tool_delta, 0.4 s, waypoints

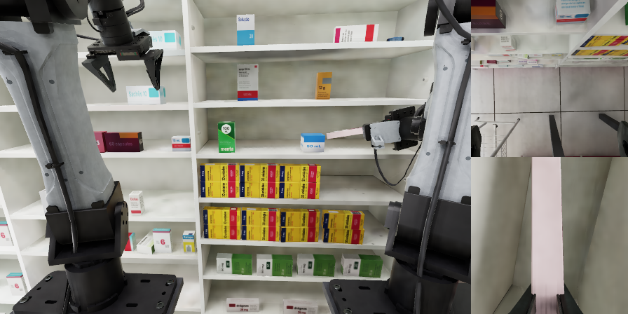R 409 104 672, -20 12 97, -20 -98 8, 14. L -224 -22 541, 3 90 44, 100 -1 -5, 98. Camera 173, 0 26 96, 100 2 0

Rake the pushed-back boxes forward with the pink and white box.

R530520443501509506496 L500500500500500500501
